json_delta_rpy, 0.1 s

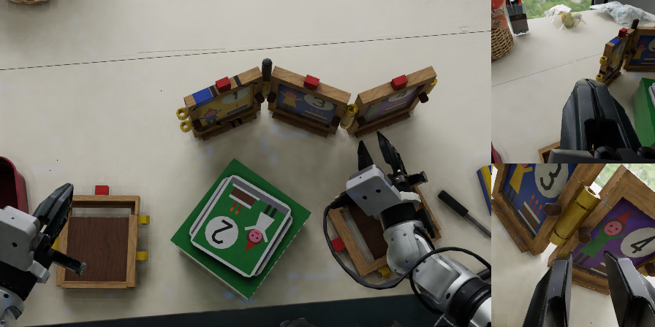R 356 -178 77, 97 18 -17, 24 -78 57, 24. L 278 216 197, 87 -44 -21, -45 -89 1, 0. Camera 85 14 946, 28 -2 -96, -6 -100 0

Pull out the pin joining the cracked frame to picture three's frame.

{"right": {"position": {"x": -1.5, "y": 3.3, "z": 1.7}, "rotation": {"roll": 0.9, "pitch": 0.3, "yaw": 0.1}}}
